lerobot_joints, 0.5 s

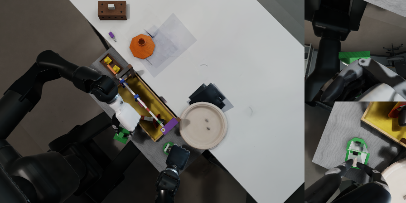R joints -44 -52 49 -12 -33 25 41, 434 -211 43, -5 3 -100, 83 56 -2, 6, tips -9 92 176, -14 122 186, -23 87 125, -40 84 125, -57 84 116. L joints -63 32 -53 -5 -13 3 -45, 316 -23 167, -71 -37 -60, 45 -89 2, 16, tips 21 100 168, 22 143 173, 26 104 118, 46 107 114, 62 108 107. Camera 437 -63 1102, 6 8 -100, 80 -61 0
{"right_j1.pos": -44.1, "right_j2.pos": -51.7, "right_j3.pos": 48.7, "right_j4.pos": -12.1, "right_j5.pos": -32.6, "right_j6.pos": 24.6, "right_j7.pos": 41.2, "right_grip.pos": 7, "right_thumb_x.pos": -8.6, "right_thumb_y.pos": 91.8, "right_thumb_z.pos": 176.3, "right_index_x.pos": -14.3, "right_index_y.pos": 121.7, "right_index_z.pos": 185.9, "right_middle_x.pos": -22.6, "right_middle_y.pos": 86.9, "right_middle_z.pos": 125.2, "right_ring_x.pos": -39.7, "right_ring_y.pos": 83.9, "right_ring_z.pos": 125.0, "right_little_x.pos": -57.3, "right_little_y.pos": 83.7, "right_little_z.pos": 116.4, "left_j1.pos": -63.5, "left_j2.pos": 32.2, "left_j3.pos": -53.3, "left_j4.pos": -5.2, "left_j5.pos": -12.7, "left_j6.pos": 2.8, "left_j7.pos": -45.4, "left_grip.pos": 17, "left_thumb_x.pos": 21.2, "left_thumb_y.pos": 99.9, "left_thumb_z.pos": 168.5, "left_index_x.pos": 22.4, "left_index_y.pos": 143.2, "left_index_z.pos": 173.3, "left_middle_x.pos": 25.8, "left_middle_y.pos": 104.4, "left_middle_z.pos": 118.1, "left_ring_x.pos": 46.3, "left_ring_y.pos": 106.8, "left_ring_z.pos": 113.8, "left_little_x.pos": 61.7, "left_little_y.pos": 108.2, "left_little_z.pos": 107.3}

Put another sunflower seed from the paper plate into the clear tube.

{"right_j1.pos": -44.1, "right_j2.pos": -52.1, "right_j3.pos": 48.5, "right_j4.pos": -12.3, "right_j5.pos": -32.8, "right_j6.pos": 24.0, "right_j7.pos": 40.6, "right_grip.pos": 2, "right_thumb_x.pos": -8.9, "right_thumb_y.pos": 91.3, "right_thumb_z.pos": 176.5, "right_index_x.pos": -14.4, "right_index_y.pos": 122.3, "right_index_z.pos": 186.1, "right_middle_x.pos": -22.6, "right_middle_y.pos": 86.9, "right_middle_z.pos": 125.2, "right_ring_x.pos": -39.7, "right_ring_y.pos": 83.9, "right_ring_z.pos": 125.0, "right_little_x.pos": -57.3, "right_little_y.pos": 83.7, "right_little_z.pos": 116.4, "left_j1.pos": -63.5, "left_j2.pos": 32.2, "left_j3.pos": -53.3, "left_j4.pos": -5.2, "left_j5.pos": -12.7, "left_j6.pos": 2.8, "left_j7.pos": -45.4, "left_grip.pos": 0, "left_thumb_x.pos": 21.4, "left_thumb_y.pos": 99.6, "left_thumb_z.pos": 168.5, "left_index_x.pos": 22.4, "left_index_y.pos": 142.8, "left_index_z.pos": 173.2, "left_middle_x.pos": 25.8, "left_middle_y.pos": 104.4, "left_middle_z.pos": 118.1, "left_ring_x.pos": 46.3, "left_ring_y.pos": 106.8, "left_ring_z.pos": 113.8, "left_little_x.pos": 61.7, "left_little_y.pos": 108.2, "left_little_z.pos": 107.3}
